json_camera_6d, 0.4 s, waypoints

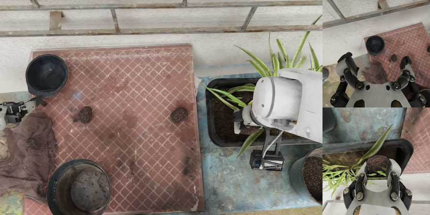R 223 43 792, 0 26 97, -100 -5 1, 53. L -352 -39 741, 19 -62 76, 97 22 -7, 120. Camera 935, 0 -26 -97
{"right": {"position": [0.223, 0.043, 0.792], "rotation": [-0.049, 0.966, -0.255, -0.999, -0.048, 0.009], "gripper": 0.053}, "left": {"position": [-0.352, -0.039, 0.741], "rotation": [0.122, -0.756, -0.643, 0.973, 0.218, -0.071], "gripper": 0.120}}

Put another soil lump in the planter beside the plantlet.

{"right": {"position": [0.223, 0.054, 0.828], "rotation": [-0.041, 0.965, -0.258, -0.999, -0.040, 0.009], "gripper": 0.039}, "left": {"position": [-0.352, -0.039, 0.741], "rotation": [0.122, -0.756, -0.643, 0.973, 0.218, -0.071], "gripper": 0.120}}
